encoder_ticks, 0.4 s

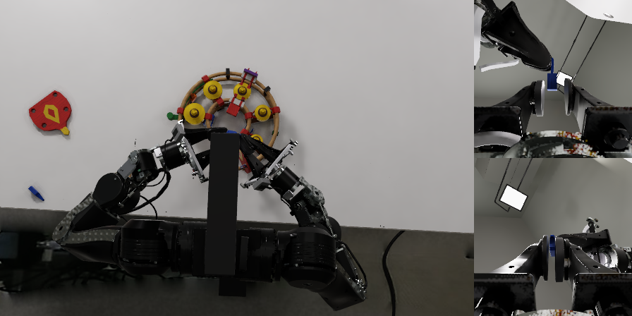R joints -16 23 -19 119 -22 17 18, 249 -13 261, 63 76 17, -58 61 -54, 7. L joints -5 -44 31 120 -64 -21 13, 249 28 279, 46 -89 -1, 82 42 -39, 26. Camera 10 -17 1560, 15 1 -99, 7 -100 0
1864,2306,1828,3401,1803,2244,2247,7,1993,1542,2396,3410,1319,1808,2200,26

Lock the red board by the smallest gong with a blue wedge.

1864,2306,1828,3401,1803,2244,2247,0,1985,1554,2403,3409,1324,1820,2209,27
